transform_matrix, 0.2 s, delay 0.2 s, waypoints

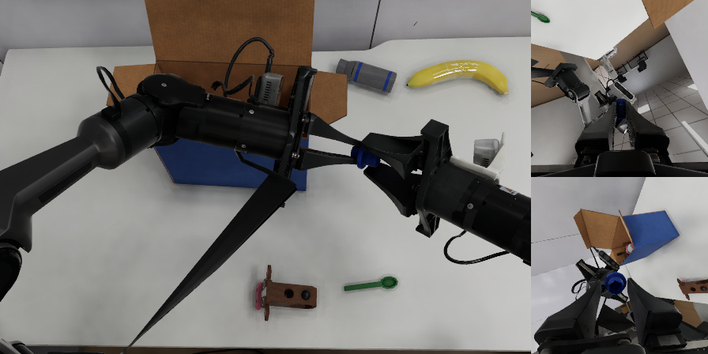R 245 -119 312, 60 74 -32, -33 -13 -93, 41. L 259 -87 302, -12 -96 -26, 83 -24 50, 15. Camera -11 -21 851, 40 5 -92, 1 -100 -5
right matrix: 0.732 -0.332 0.595 0.245 -0.661 -0.133 0.738 -0.119 -0.166 -0.934 -0.317 0.312; gripper: 0.041
left matrix: 0.545 0.829 -0.122 0.259 0.153 -0.241 -0.958 -0.087 -0.824 0.504 -0.258 0.302; gripper: 0.015

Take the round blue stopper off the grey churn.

right matrix: 0.737 -0.333 0.588 0.237 -0.654 -0.134 0.744 -0.125 -0.169 -0.933 -0.316 0.317; gripper: 0.042
left matrix: 0.537 0.835 -0.122 0.259 0.151 -0.238 -0.960 -0.087 -0.830 0.497 -0.254 0.302; gripper: 0.009
